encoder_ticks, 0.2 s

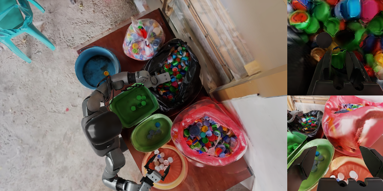R joints 18 -20 -64 -36 36 38 69, 177 -277 202, 89 39 -25, 39 -92 -5, 82. L joints -75 32 -35 35 -82 67 36, 391 102 64, 44 -8 -89, -21 -98 -1, 23. Camera 214 -11 1454, 4 6 -100, 88 -48 0
2257,1815,1315,1636,2456,2485,2837,82,1197,2410,1648,2447,1113,2815,2454,23

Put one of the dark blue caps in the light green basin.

2257,1815,1315,1636,2456,2485,2837,82,1189,2456,1691,2371,1048,2877,2495,0
